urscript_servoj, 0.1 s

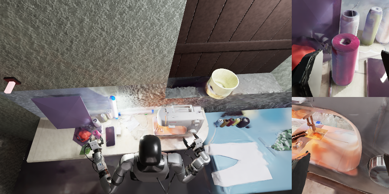R joints 15 -16 -71 -39 24 48 80, 170 -280 205, 89 38 -26, 38 -92 -4, 80. L joints 41 34 43 -19 -53 8 -8, 176 408 137, 91 35 -24, 36 -93 2, 63. Camera -91 40 1217, 50 -1 -86, 0 -100 1
servoj([0.2638, -0.2873, -1.2425, -0.6839, 0.4107, 0.8406, 1.3896]) # right
rq_move(0) # right
servoj([0.7131, 0.5866, 0.7463, -0.3251, -0.9247, 0.1315, -0.1362]) # left
rq_move(54) # left

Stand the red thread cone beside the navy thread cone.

servoj([0.7065, 0.5883, 0.7418, -0.3164, -0.9150, 0.1281, -0.1369]) # left
rq_move(53) # left
